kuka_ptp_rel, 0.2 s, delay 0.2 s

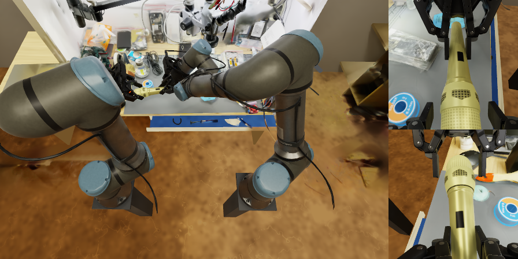R joints -49 -118 -108 -22 126 -55, 475 128 98, -14 67 -73, 98 21 0, 32. L joints -58 -93 -130 -64 49 115, 453 225 104, 15 -69 -71, -98 -21 0, 71. Camera -188 -31 949, 46 -1 -89, 1 -100 1

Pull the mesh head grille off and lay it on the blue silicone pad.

R: GRIP(0.3)
L: GRIP(29.2)
